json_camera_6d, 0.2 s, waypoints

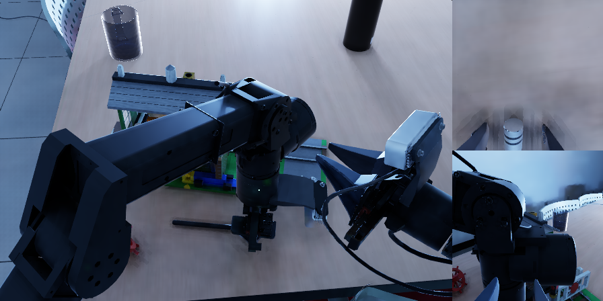R 126 8 534, -75 -51 43, 66 -51 54, 24. L 43 119 705, 2 69 72, -12 72 -69, 39. Camera 601, 0 -70 -72
{"right": {"position": [0.126, 0.008, 0.534], "rotation": [0.060, -0.689, -0.722, 0.664, -0.513, 0.545], "gripper": 0.024}, "left": {"position": [0.043, 0.119, 0.705], "rotation": [0.993, 0.071, -0.093, -0.116, 0.717, -0.687], "gripper": 0.039}}

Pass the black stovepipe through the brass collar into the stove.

{"right": {"position": [0.125, 0.009, 0.534], "rotation": [0.058, -0.691, -0.721, 0.665, -0.511, 0.544], "gripper": 0.024}, "left": {"position": [0.043, 0.118, 0.705], "rotation": [0.992, 0.076, -0.097, -0.122, 0.720, -0.683], "gripper": 0.000}}
